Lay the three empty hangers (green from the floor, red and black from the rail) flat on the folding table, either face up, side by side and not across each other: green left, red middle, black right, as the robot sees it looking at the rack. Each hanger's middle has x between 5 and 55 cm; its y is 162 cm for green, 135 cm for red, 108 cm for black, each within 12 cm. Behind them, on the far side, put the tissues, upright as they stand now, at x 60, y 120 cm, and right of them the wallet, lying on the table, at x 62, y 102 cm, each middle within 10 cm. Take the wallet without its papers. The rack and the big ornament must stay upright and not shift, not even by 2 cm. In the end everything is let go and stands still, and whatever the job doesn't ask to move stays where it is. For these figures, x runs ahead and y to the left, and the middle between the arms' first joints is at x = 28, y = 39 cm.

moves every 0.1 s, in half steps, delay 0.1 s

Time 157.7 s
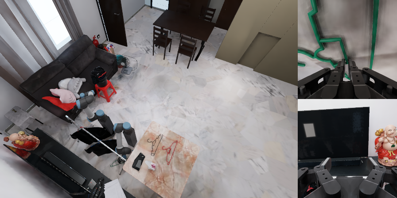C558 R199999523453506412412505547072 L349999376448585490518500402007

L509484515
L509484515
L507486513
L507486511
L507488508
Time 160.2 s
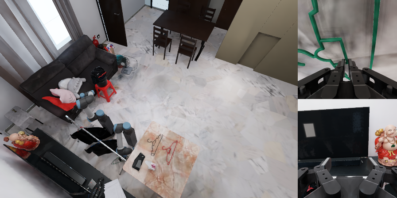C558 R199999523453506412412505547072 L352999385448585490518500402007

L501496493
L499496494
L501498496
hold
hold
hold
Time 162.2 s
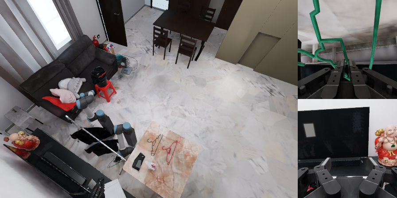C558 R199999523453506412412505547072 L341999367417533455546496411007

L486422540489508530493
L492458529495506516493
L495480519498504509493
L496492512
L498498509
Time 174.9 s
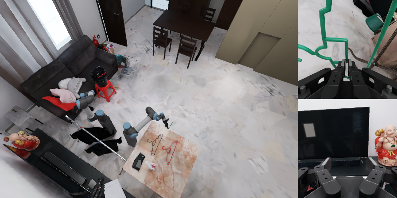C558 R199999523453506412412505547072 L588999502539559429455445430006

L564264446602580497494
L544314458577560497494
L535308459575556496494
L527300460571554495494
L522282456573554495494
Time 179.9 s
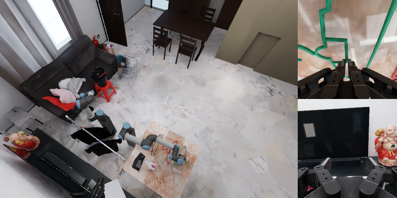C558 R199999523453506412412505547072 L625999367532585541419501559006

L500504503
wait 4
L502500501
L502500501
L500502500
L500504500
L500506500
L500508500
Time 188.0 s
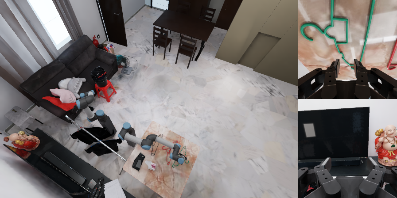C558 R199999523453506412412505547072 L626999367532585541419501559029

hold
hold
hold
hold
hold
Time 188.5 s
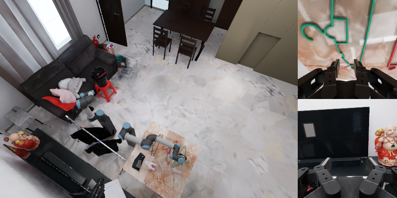C558 R199999523453506412412505547072 L626999367532585541419501559029

done
